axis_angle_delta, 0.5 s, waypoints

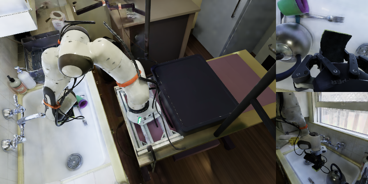R 461 -170 -7, 9 -1 -100, -27 96 -3, 56. Camera 169 523 1079, -19 -54 -82, -95 33 0

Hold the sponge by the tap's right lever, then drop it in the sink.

position: -0.2 2.2 -10.0; rotation: -0.65 -0.42 0.64 1.6; gripper: 1.7
